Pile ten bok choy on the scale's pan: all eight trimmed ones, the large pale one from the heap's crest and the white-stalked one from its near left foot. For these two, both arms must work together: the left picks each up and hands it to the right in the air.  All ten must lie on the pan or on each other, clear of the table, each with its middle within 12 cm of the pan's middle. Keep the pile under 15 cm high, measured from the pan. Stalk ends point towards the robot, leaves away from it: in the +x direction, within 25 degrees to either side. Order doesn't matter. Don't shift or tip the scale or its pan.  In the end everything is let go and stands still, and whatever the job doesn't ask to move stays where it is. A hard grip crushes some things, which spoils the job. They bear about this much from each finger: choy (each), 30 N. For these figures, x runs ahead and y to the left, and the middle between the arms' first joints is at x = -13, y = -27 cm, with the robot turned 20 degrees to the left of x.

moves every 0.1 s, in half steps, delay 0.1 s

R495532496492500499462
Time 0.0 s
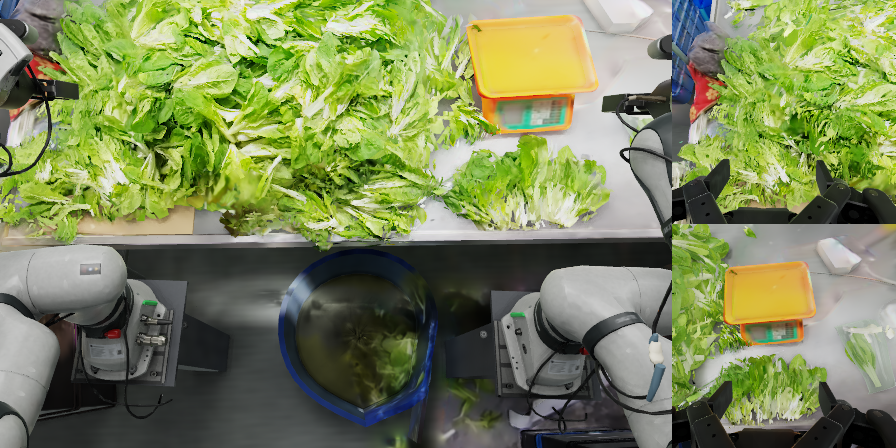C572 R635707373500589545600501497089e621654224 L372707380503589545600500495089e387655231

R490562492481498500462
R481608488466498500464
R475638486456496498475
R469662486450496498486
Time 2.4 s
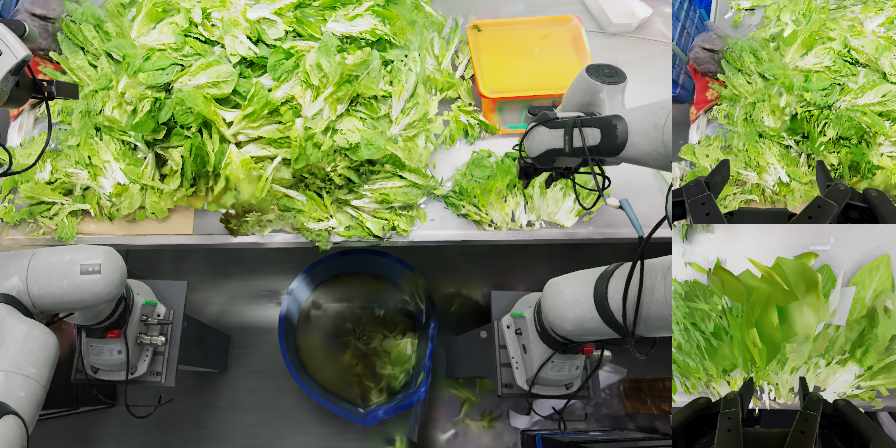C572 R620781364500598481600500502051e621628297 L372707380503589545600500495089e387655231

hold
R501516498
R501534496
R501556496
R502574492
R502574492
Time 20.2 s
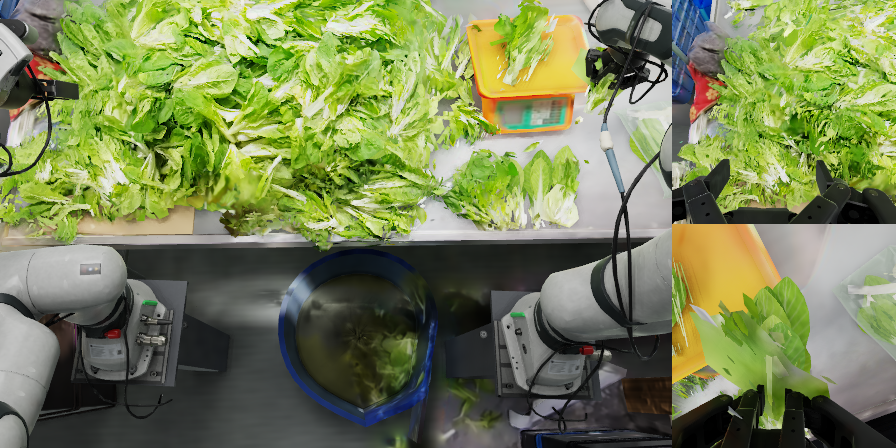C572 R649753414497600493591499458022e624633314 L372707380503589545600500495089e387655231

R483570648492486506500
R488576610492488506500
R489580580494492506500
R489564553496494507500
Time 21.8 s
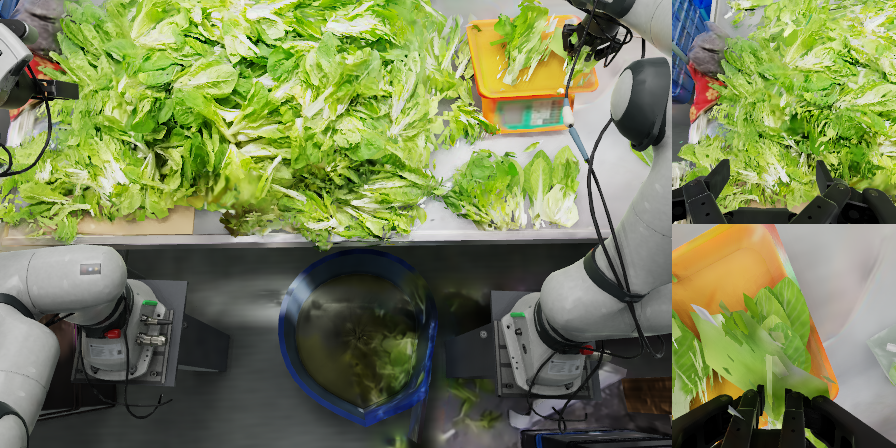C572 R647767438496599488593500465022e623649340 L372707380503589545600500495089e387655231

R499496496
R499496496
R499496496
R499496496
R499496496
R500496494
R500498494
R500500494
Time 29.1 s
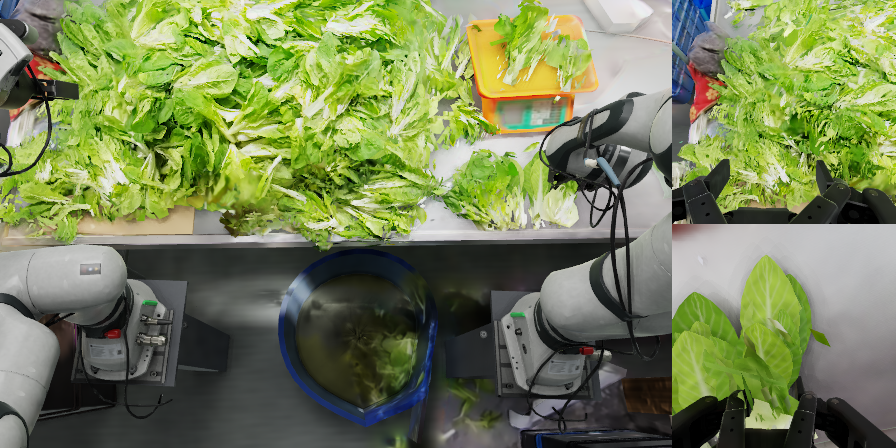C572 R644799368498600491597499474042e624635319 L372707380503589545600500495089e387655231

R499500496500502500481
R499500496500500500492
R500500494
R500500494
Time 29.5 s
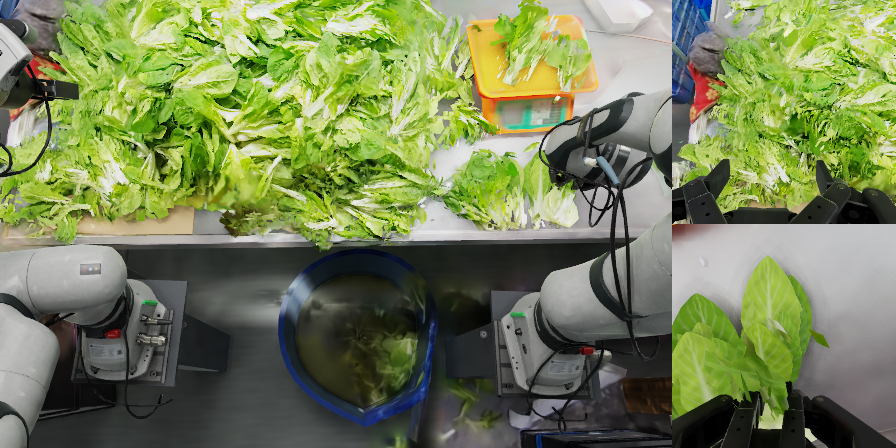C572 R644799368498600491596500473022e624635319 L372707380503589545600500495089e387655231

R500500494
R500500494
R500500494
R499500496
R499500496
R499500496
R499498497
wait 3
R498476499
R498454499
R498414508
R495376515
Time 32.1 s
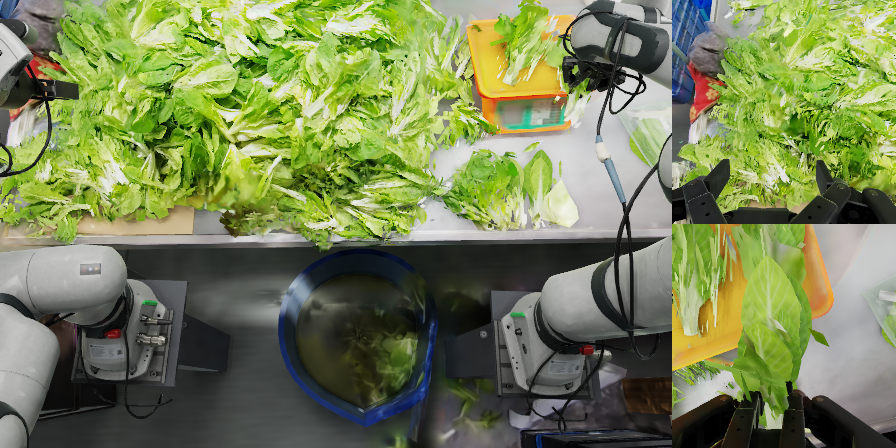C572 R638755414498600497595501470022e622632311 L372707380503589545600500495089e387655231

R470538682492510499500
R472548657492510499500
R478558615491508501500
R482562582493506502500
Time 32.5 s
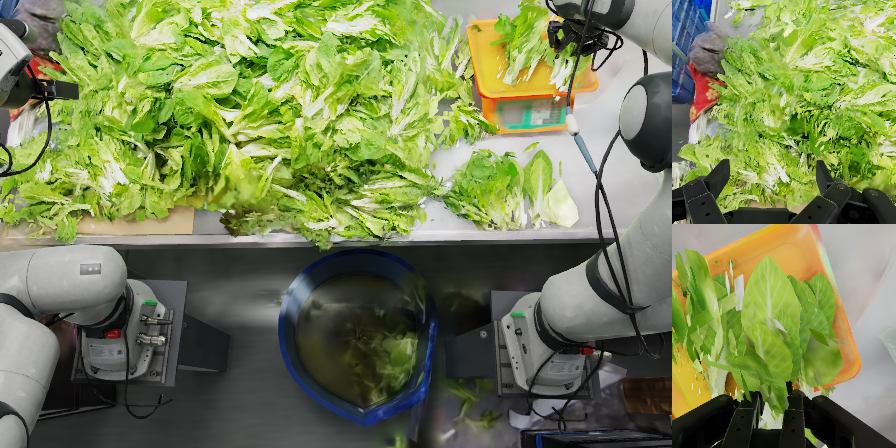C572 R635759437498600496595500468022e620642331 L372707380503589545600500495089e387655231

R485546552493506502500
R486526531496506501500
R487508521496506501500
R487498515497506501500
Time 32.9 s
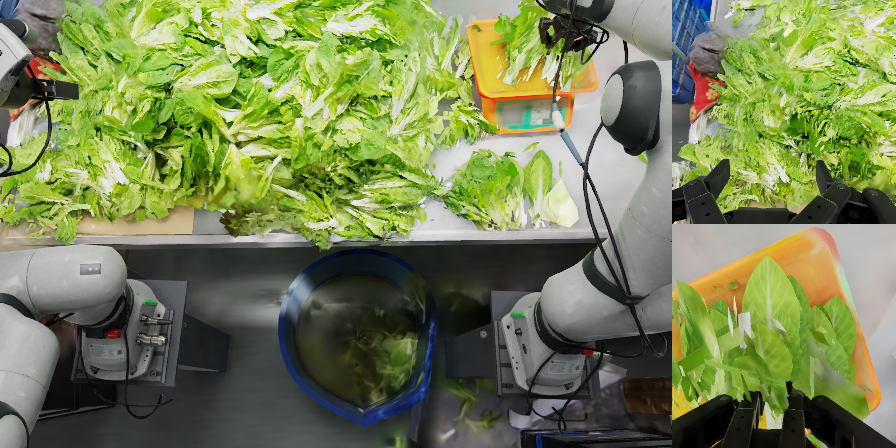C572 R634767444499600495595500468022e619648340 L372707380503589545600500495089e387655231

R486496510495506503500
R485498508495506503500
R487502506
R492504506
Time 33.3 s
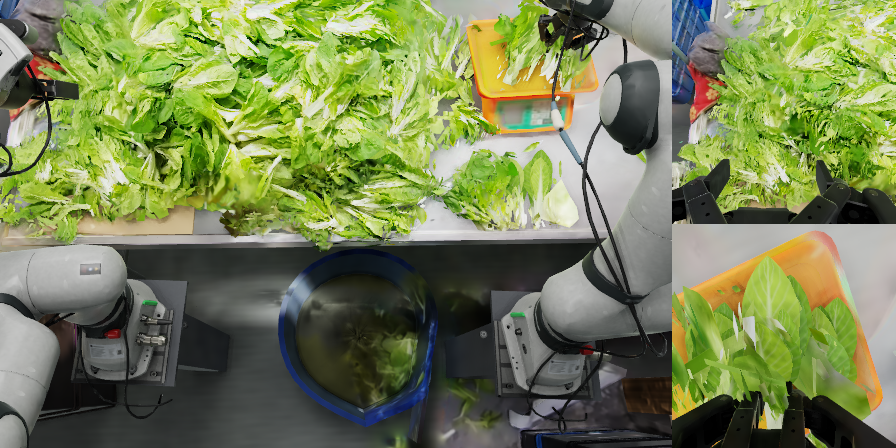C572 R633765445498600494594500466022e619649341 L372707380503589545600500495089e387655231

R495506503
R497504501
hold
hold
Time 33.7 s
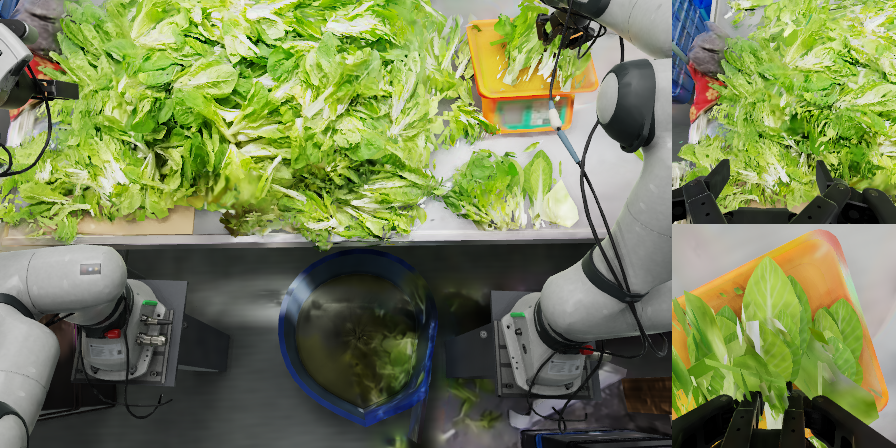C572 R633766446497600493594500465022e619650342 L372707380503589545600500495089e387655231

hold
R501498498
R501498496
R501498496
R503498497
R501498496
R501498496
R501498496
R501498496
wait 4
R501512498
R500524500
R499530502
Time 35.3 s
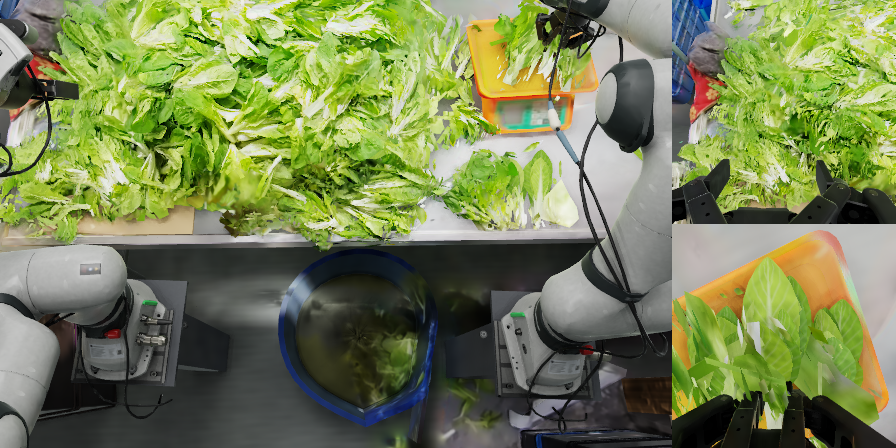C572 R633767446498600493594500465022e619650342 L372707380503589545600500495089e387655231

R501534504
R501530509
R501526511
R502522513504498499513
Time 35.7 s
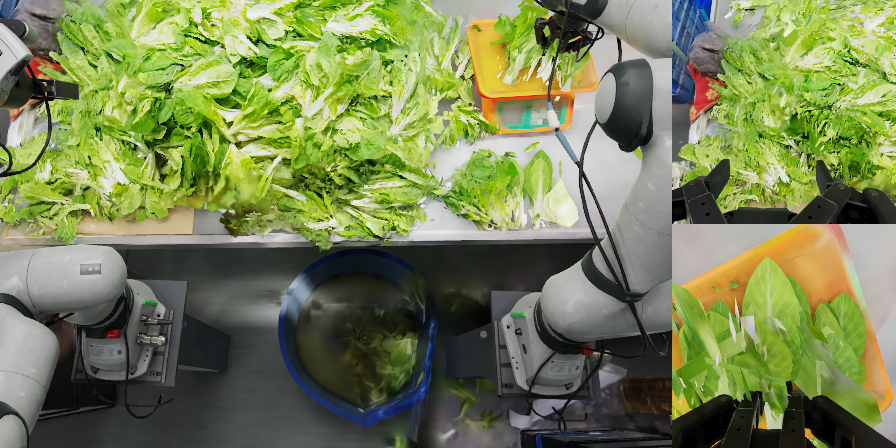C572 R632769444497600491594500465022e619651342 L372707380503589545600500495089e387655231

R501518515504498499513
R501516515504498499511
R501516515
R502494513
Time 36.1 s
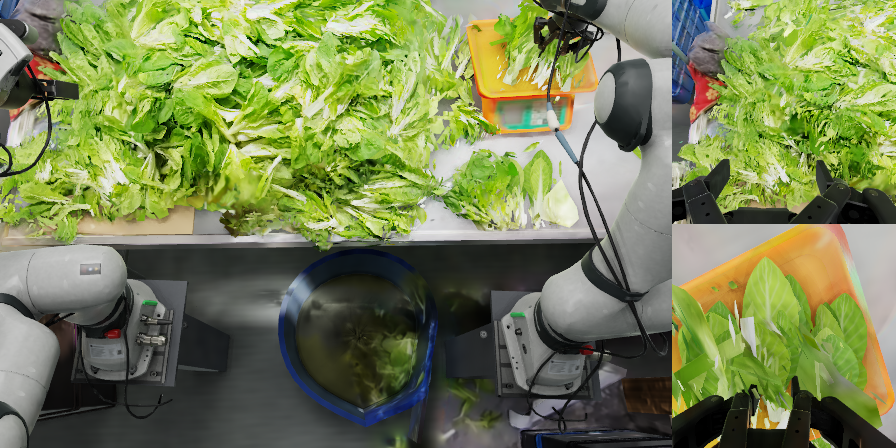C572 R633769445497600492594500465035e619651343 L372707380503589545600500495089e387655231

R501470509
R499444491
R497422476500496500500
R496420436497492501500
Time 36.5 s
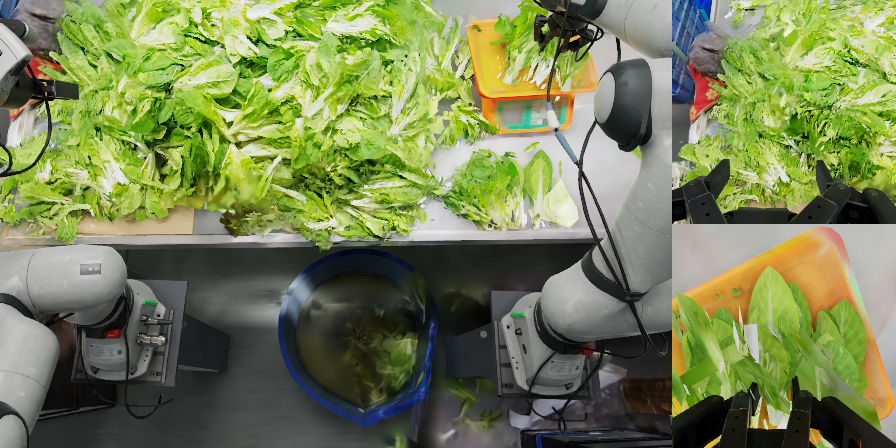C572 R633768446498600494594500465035e619650342 L372707380503589545600500495089e387655231

R495426398494490500500
R496450351492486499500
R493470321490484499500
R492494304492482499508
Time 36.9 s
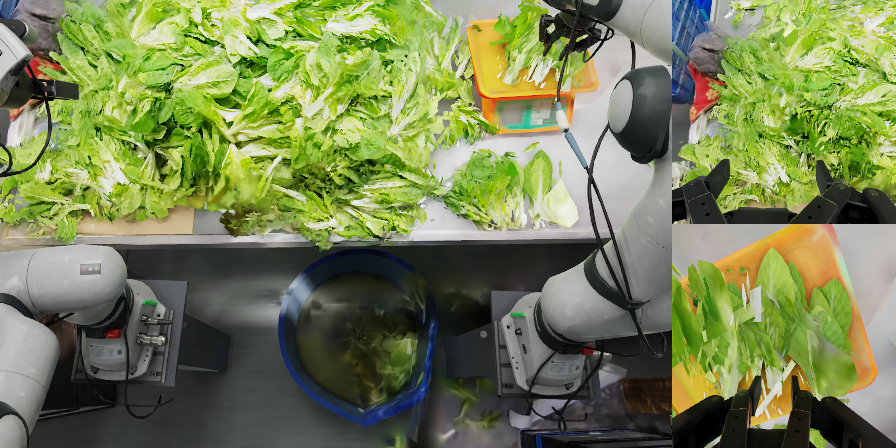C572 R631760437497600492595501468035e619643333 L372707380503589545600500495089e387655231

R491508301494480500508
R493524302496478499507
R492534306496478499500
R490540310498478499500
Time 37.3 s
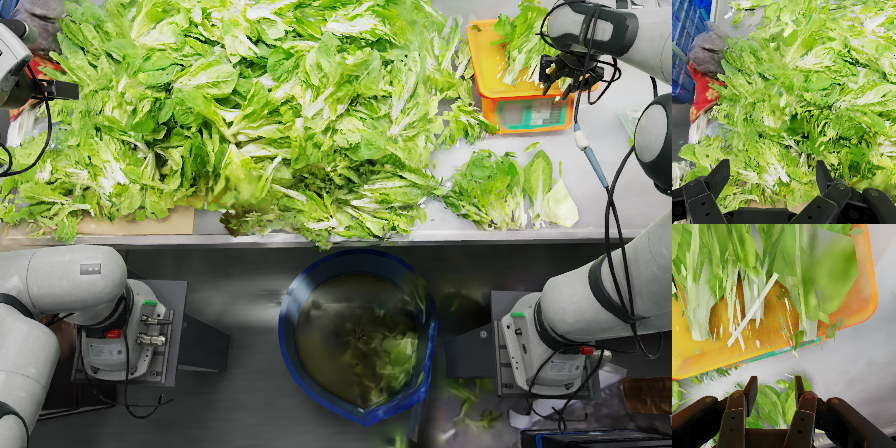C572 R630765407497599486597500476043e620634317 L372707380503589545600500495089e387655231

R491542314498478499500
R492546325498478499500
R492550336500480500500
R494554363502482501500
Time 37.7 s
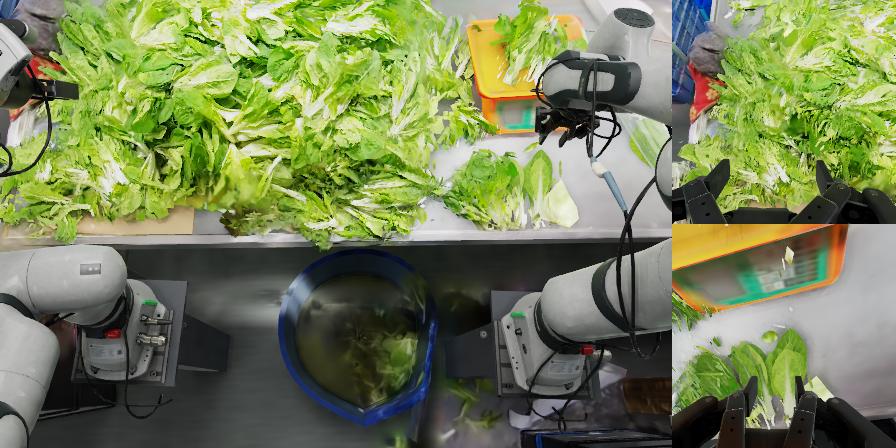C572 R628773385497598482599500483043e621630307 L372707380503589545600500495089e387655231

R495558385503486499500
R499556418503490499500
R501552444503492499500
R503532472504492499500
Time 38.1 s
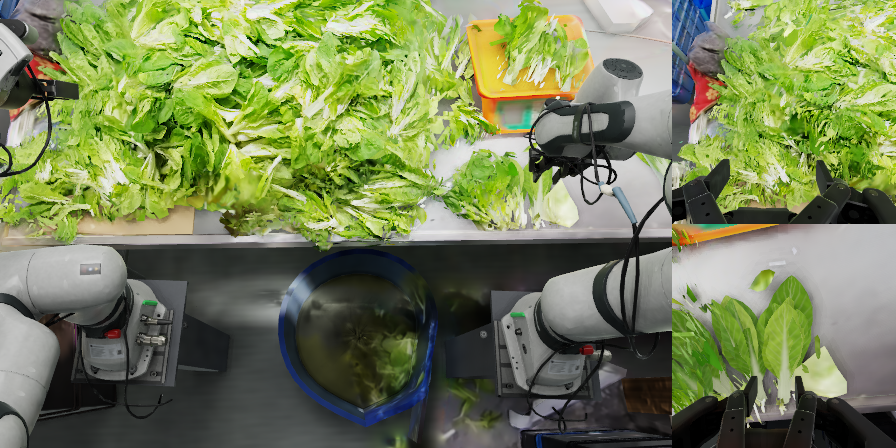C572 R626783367498598481599500488043e622629302 L372707380503589545600500495089e387655231

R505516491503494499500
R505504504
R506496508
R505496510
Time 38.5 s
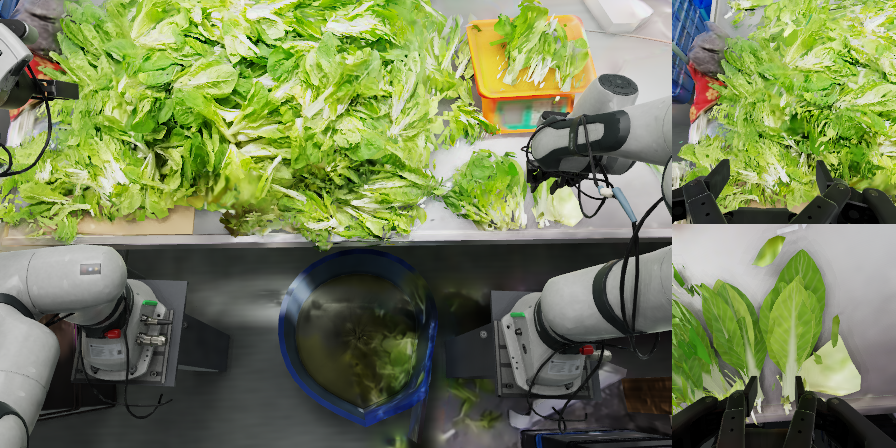C572 R626787363498598482599500489043e622629303 L372707380503589545600500495089e387655231

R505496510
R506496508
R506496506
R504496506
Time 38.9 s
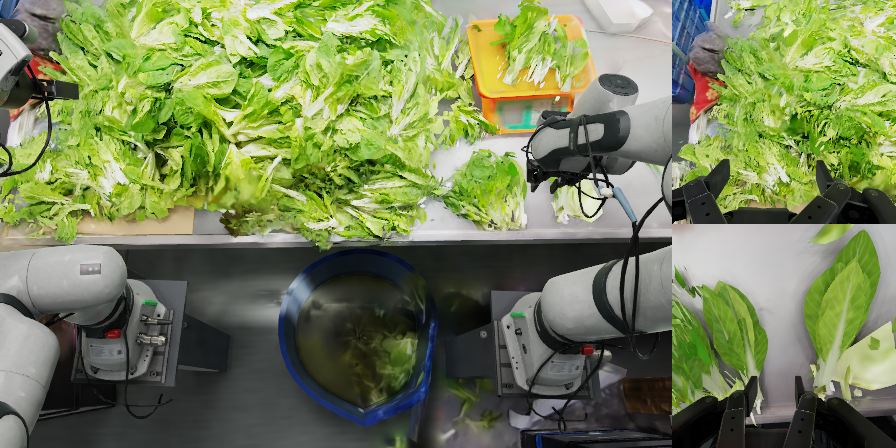C572 R626787364498598482599500490043e622629303 L372707380503589545600500495089e387655231

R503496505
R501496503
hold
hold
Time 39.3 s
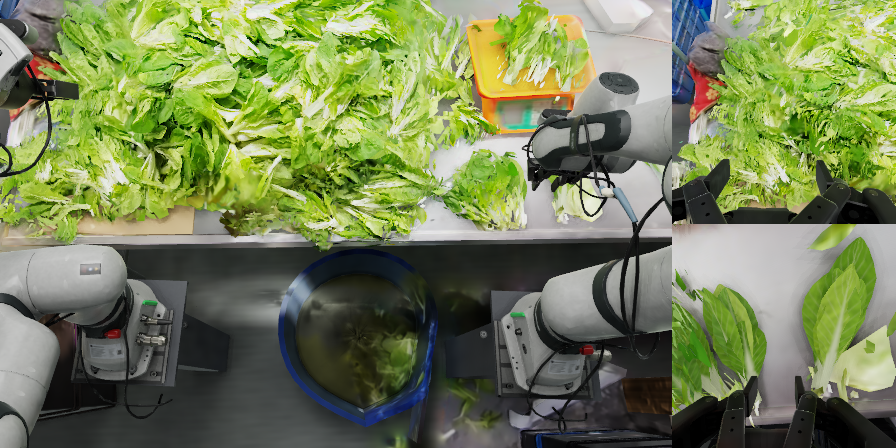C572 R627787365499599483600500491043e622629303 L372707380503589545600500495089e387655231

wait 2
R523482506
R549466512
R579464522509504499500
R600468528517510499500
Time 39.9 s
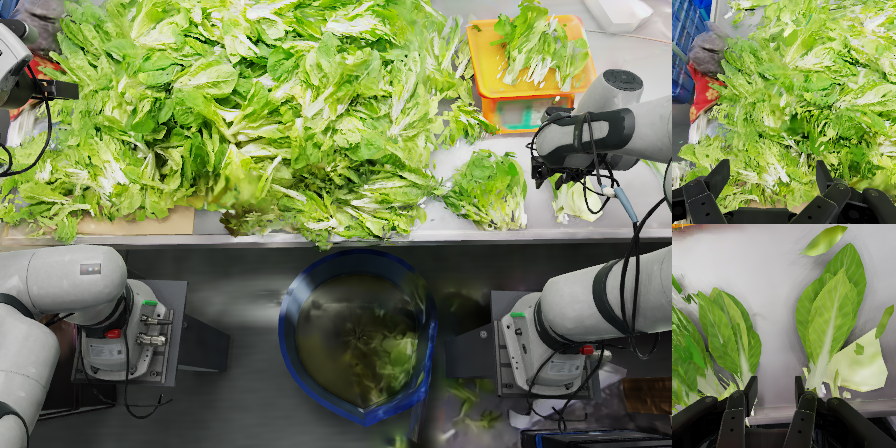C572 R630785366499599483600499491043e622629302 L372707380503589545600500495089e387655231

R586494520519510500500
R563518512517508499500
R532544504511504499500
R509562499506502500500
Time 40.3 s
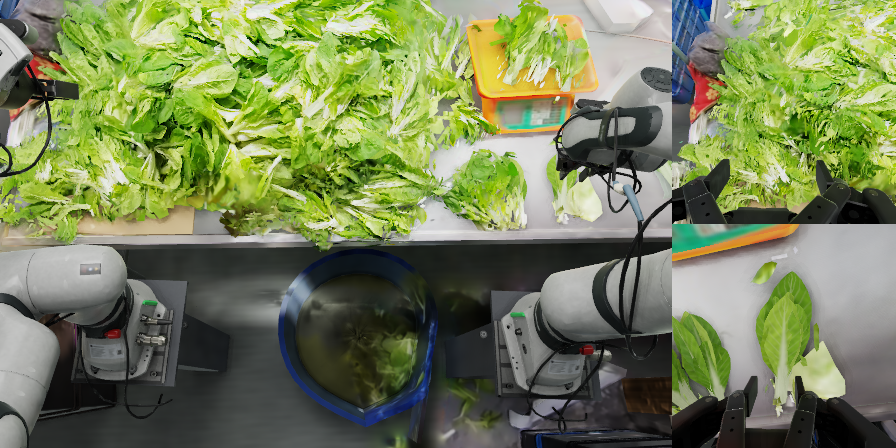C572 R643783370499600491599500486043e625629301 L372707380503589545600500495089e387655231

R499578497
R499586497
R496582499
R496574501
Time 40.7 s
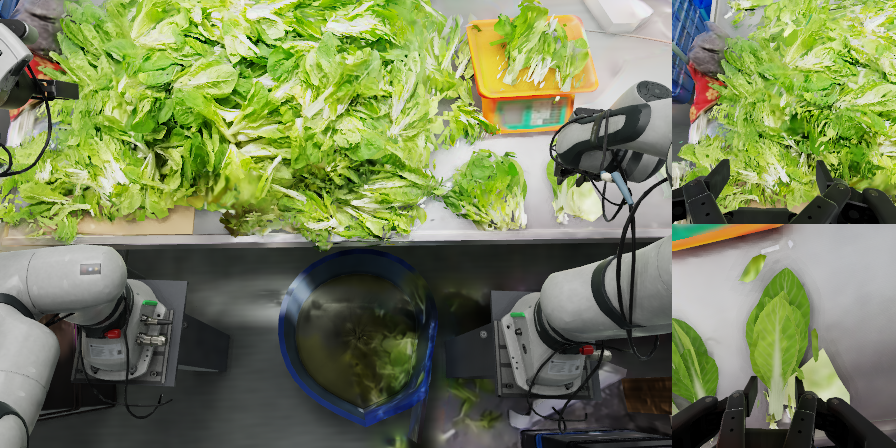C572 R644791370499600493599500486043e625631310 L372707380503589545600500495089e387655231

R499552504
R500532506
R502516507
R500508506
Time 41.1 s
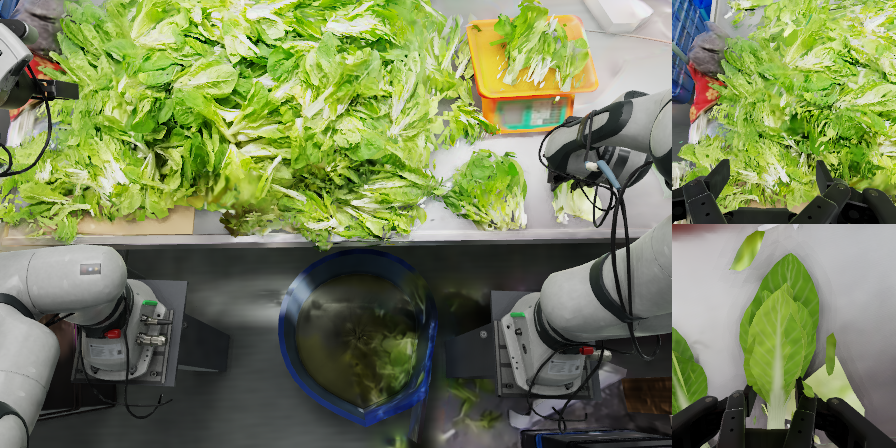C572 R643798369499600492599500487043e624634318 L372707380503589545600500495089e387655231

R497504503504502501479
R496504501504502501479
R496504501504502501481
R496504501502502501492
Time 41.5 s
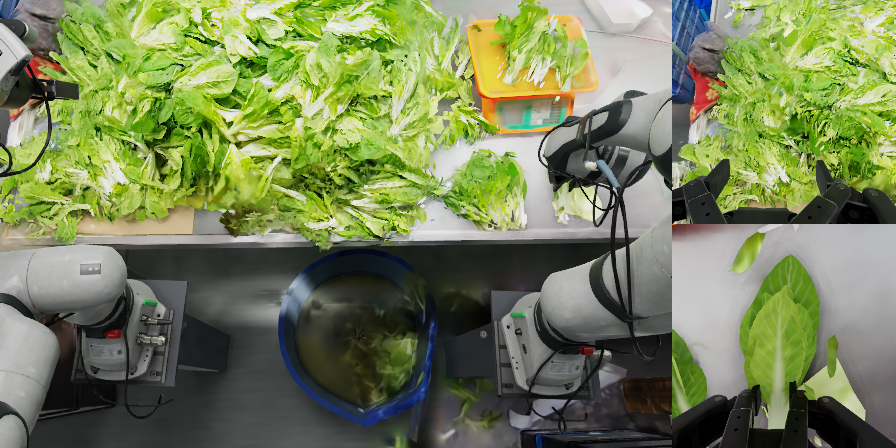C572 R643798369499600492599499487026e624634318 L372707380503589545600500495089e387655231

R496504499
R496504499
R498504499
R498504499
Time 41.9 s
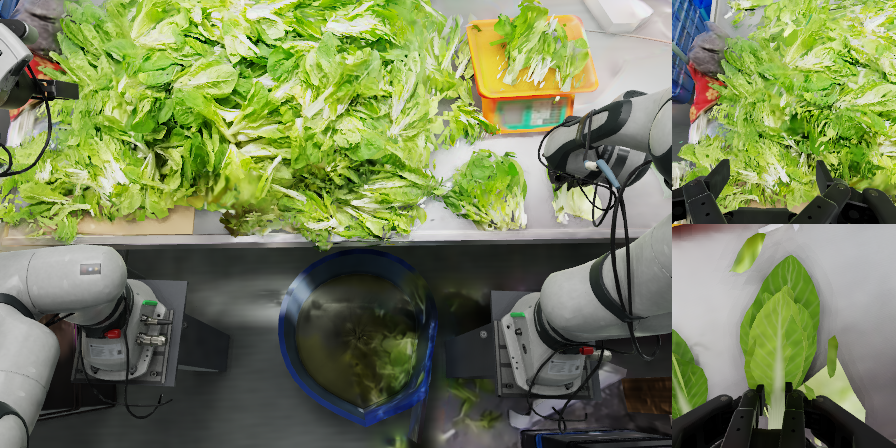C572 R643798369499600492599500486022e624634318 L372707380503589545600500495089e387655231

R499504497
R499504497
R499504497
R499502497
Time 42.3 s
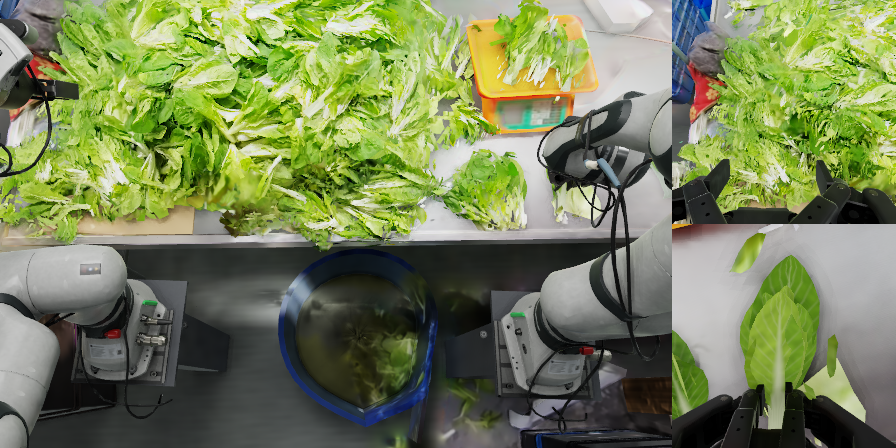C572 R643799370499600493599500486022e624635319 L372707380503589545600500495089e387655231

R501502498
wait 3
R501500498500500500506
R501500498500500500506
hold
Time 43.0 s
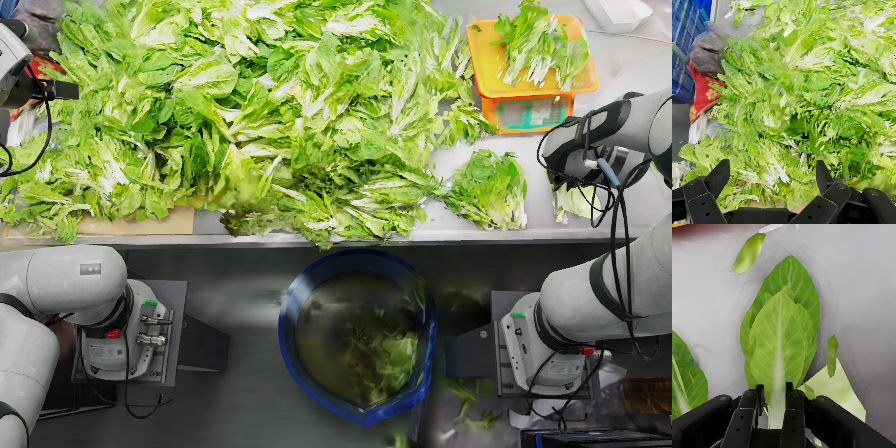C572 R643799369499600493599500486029e624635319 L372707380503589545600500495089e387655231

hold
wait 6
R499498502500500500493
R500498500500500500493
R500498500500500500494
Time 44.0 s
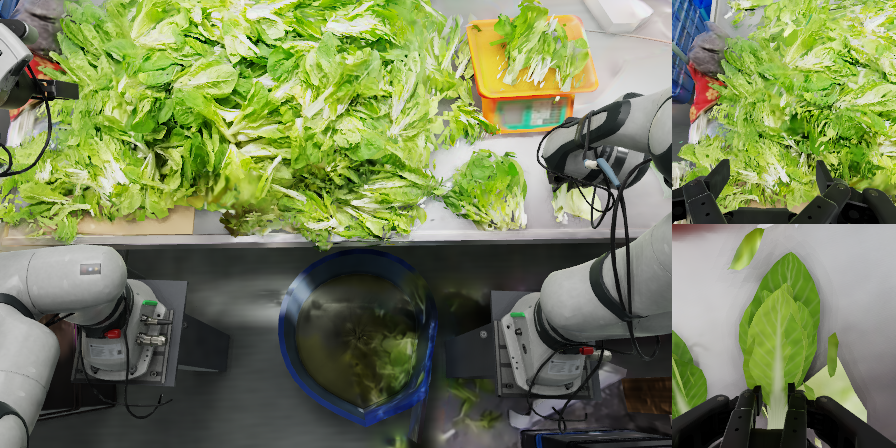C572 R643799369499600493599500486025e624635319 L372707380503589545600500495089e387655231

hold
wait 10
R500478500
R500458500
R497422501
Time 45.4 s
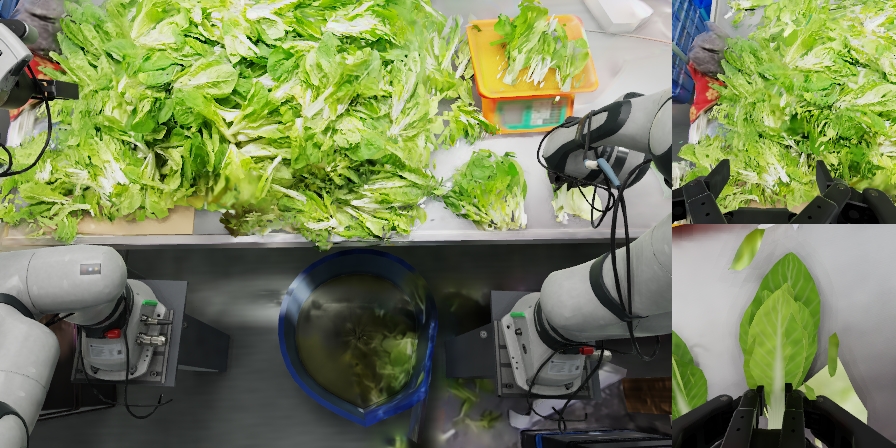C572 R643798370499600493599500486022e624634317 L372707380503589545600500495089e387655231

R491392501500504500500
R484358503500508500500
R479334506502510501500
R472328516502510501500
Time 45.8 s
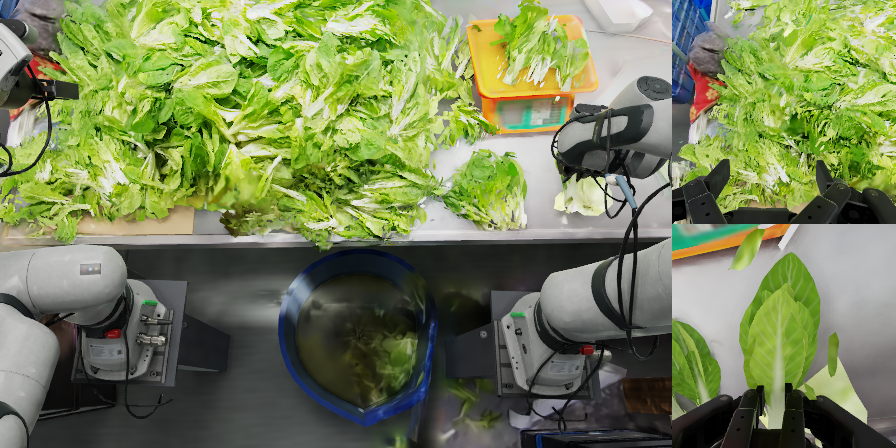C572 R644785371500600493599499486022e625630304 L372707380503589545600500495089e387655231

R468328527502512501500
R457360555500512500500
R445392579499512497500
R428438611497514497500
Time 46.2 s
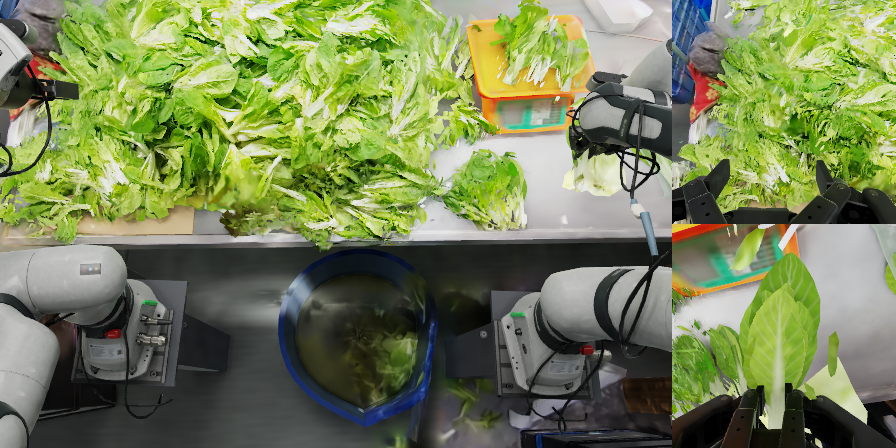C572 R640761376498600496598501482022e625627283 L372707380503589545600500495089e387655231

R412474635494514498500
R404500654492514498500
R404518666490516497500
R404526673488516498500
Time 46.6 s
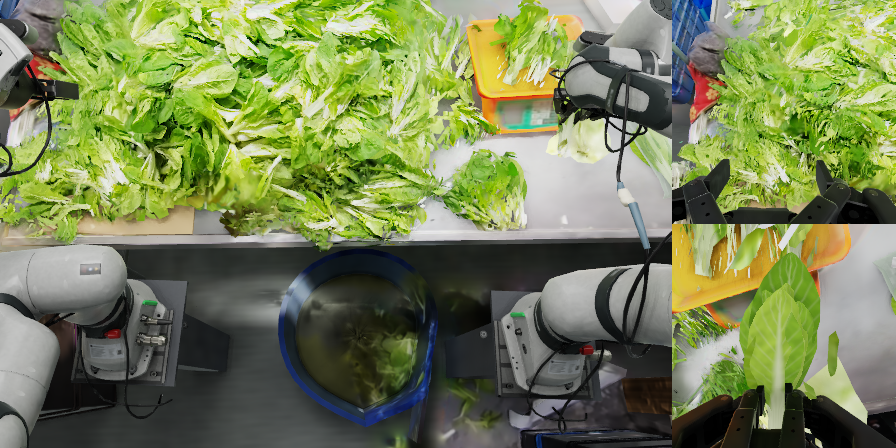C572 R626752396498600500597502476022e622628292 L372707380503589545600500495089e387655231

R403528677488516498500
R402526679490516499500
R400526678492516499500
R403532670492514499500
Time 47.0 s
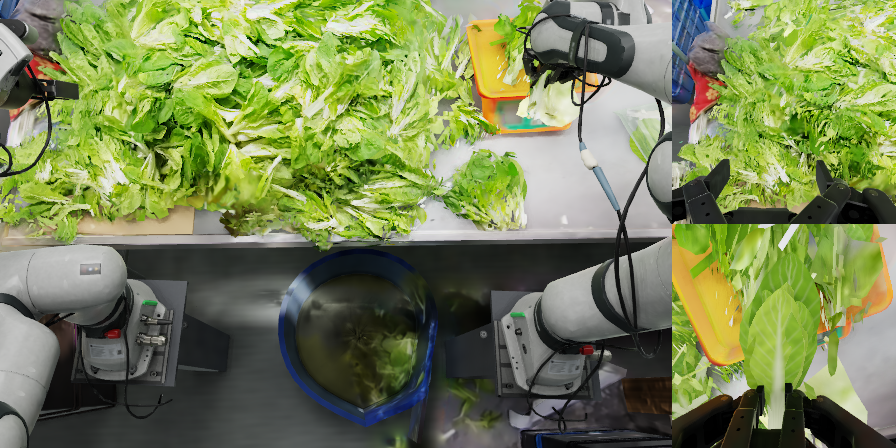C572 R613752420498600500595502470022e617633313 L372707380503589545600500495089e387655231

R405538663492514499500
R419552640492512499500
R429566620492512499500
R447576586490508499500
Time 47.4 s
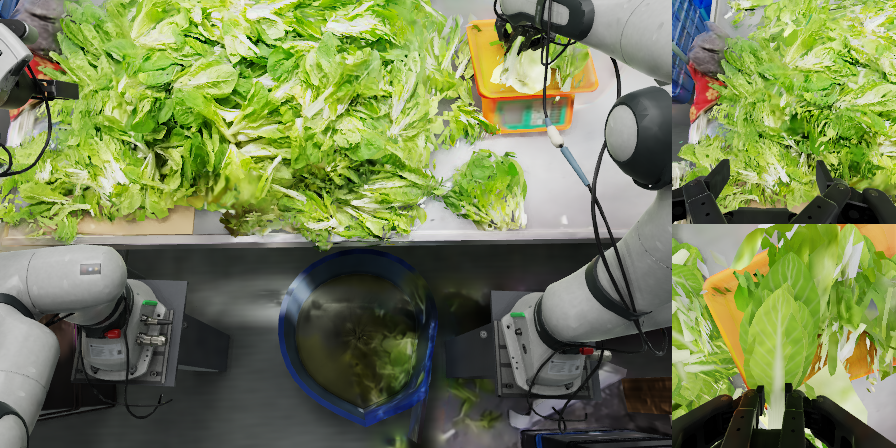C572 R603754438498600500594502467022e613640328 L372707380503589545600500495089e387655231

R459580560490508499500
R471564537492506499500
R477546520494506500500
R480528510494504500500
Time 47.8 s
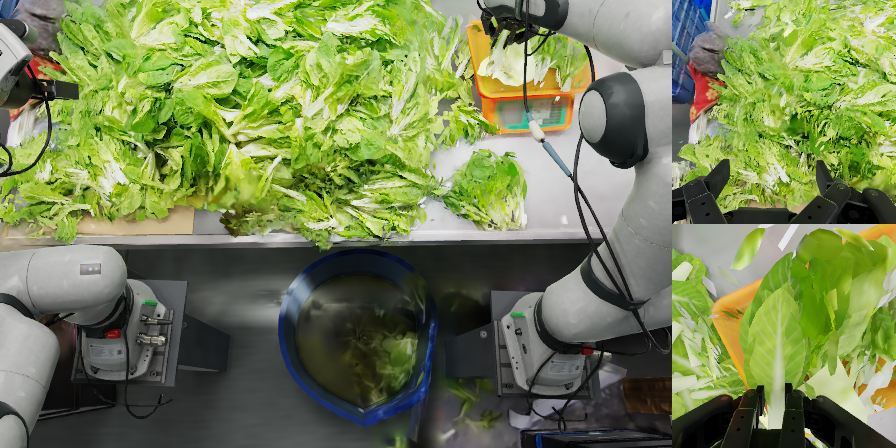C572 R600763447499600498594500465022e610647338 L372707380503589545600500495089e387655231

R481520506494504500500
R480518502494504500500
R481522500494504500500
R483522501496504501500
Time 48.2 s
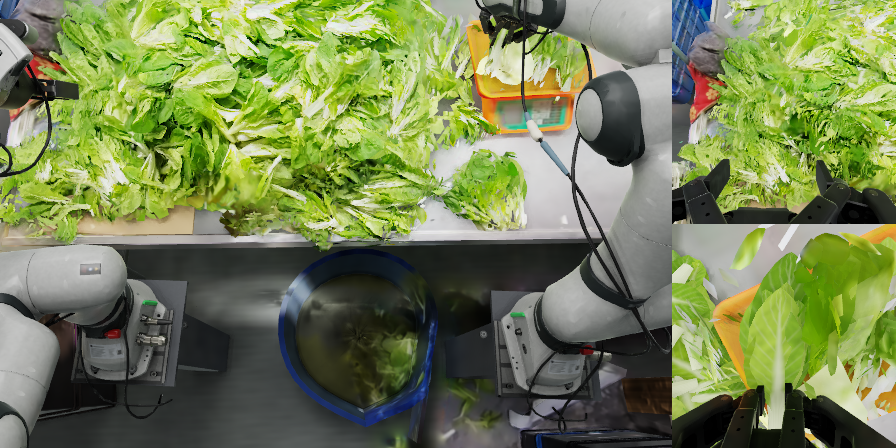C572 R599762448499600498594500465022e610648339 L372707380503589545600500495089e387655231

R489518501
R496510501
hold
R502496501
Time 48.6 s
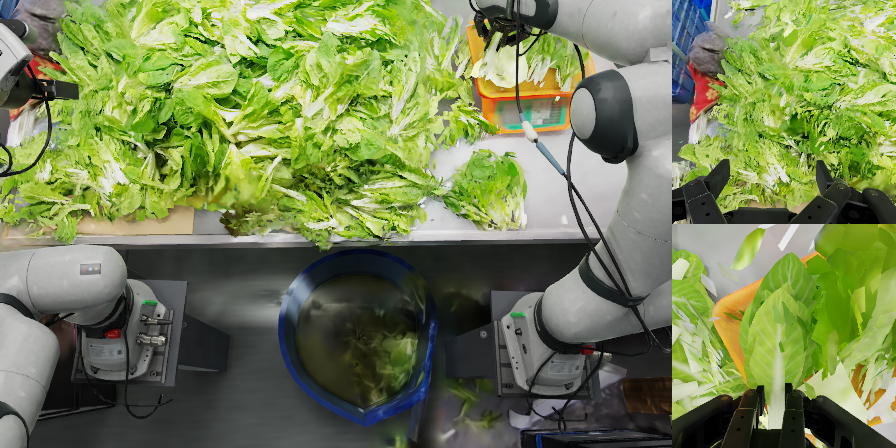C572 R597766448499600496593500464022e609650341 L372707380503589545600500495089e387655231

R503494499
R503496499
R503496497
R503498497
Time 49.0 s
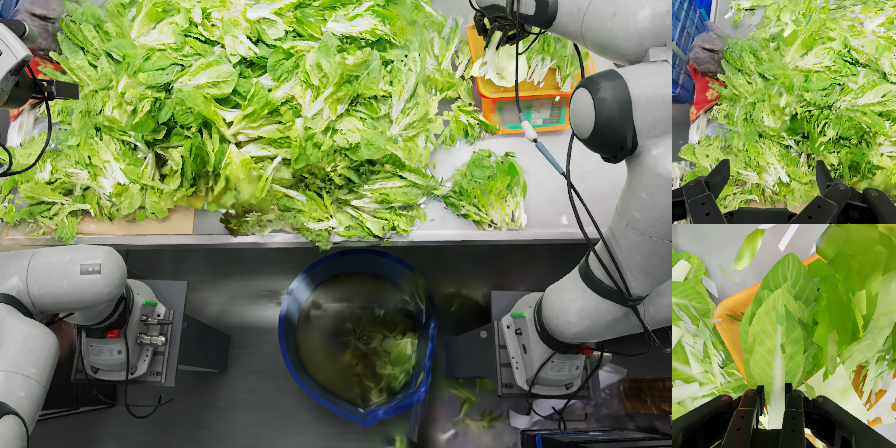C572 R597765448499600496593500463022e609650341 L372707380503589545600500495089e387655231

R503498497
R503498497
R503498497
R503498497
R501498496
R501498496
R499498496
R499498496
R499498496
R499498496
R499500496
R499500496
R499502496
hold
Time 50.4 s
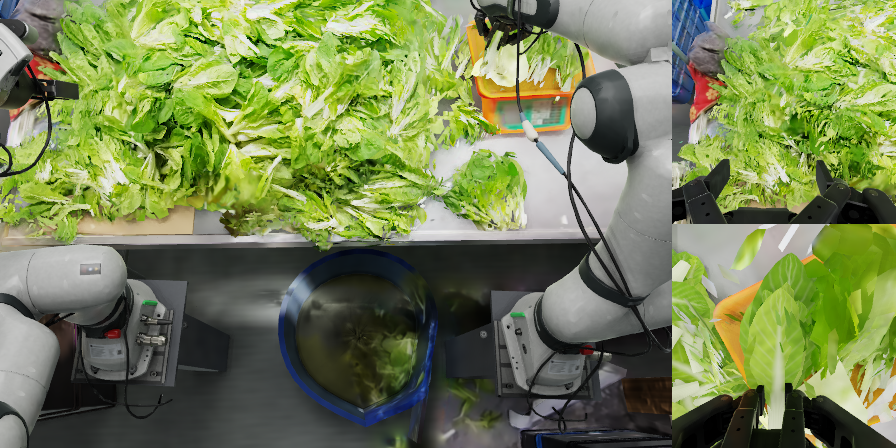C572 R597765448499600496593500463022e609650341 L372707380503589545600500495089e387655231

hold
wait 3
R499514504
R498526506
R499532508
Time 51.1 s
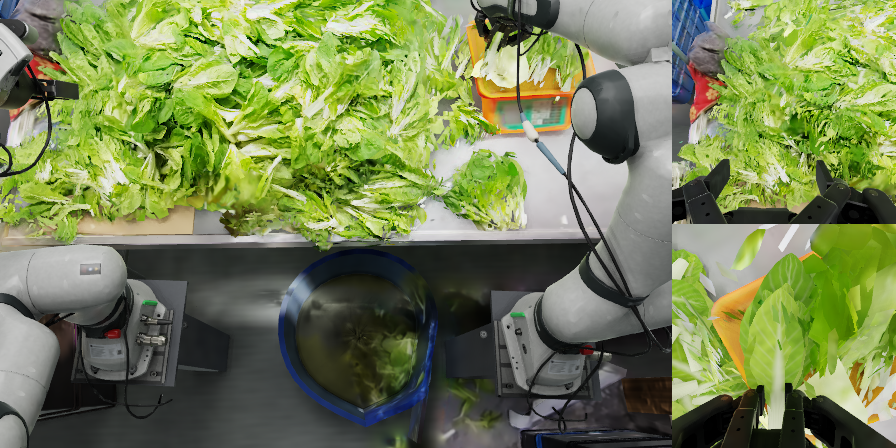C572 R598765447499600496593500463022e609650341 L372707380503589545600500495089e387655231

R498536512
R498532514
R497528516
R497520516502500501513
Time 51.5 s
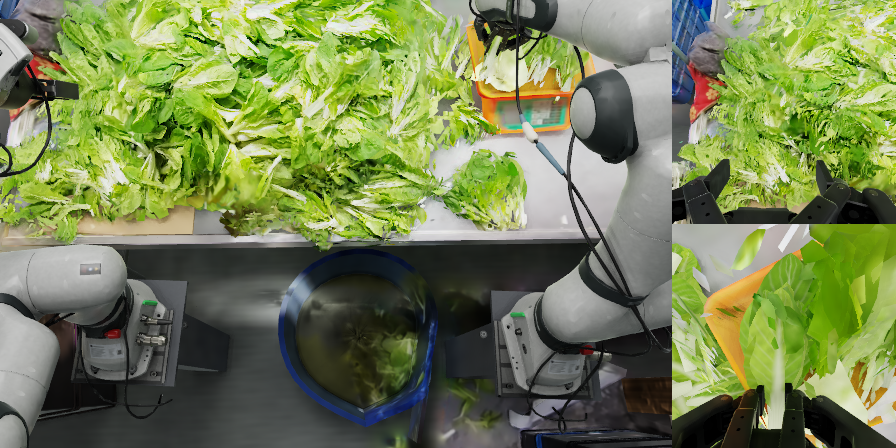C572 R598768446499600495593499463022e609650341 L372707380503589545600500495089e387655231

R499516516502500501513
R498514518502500501511
R498512518
R499490516
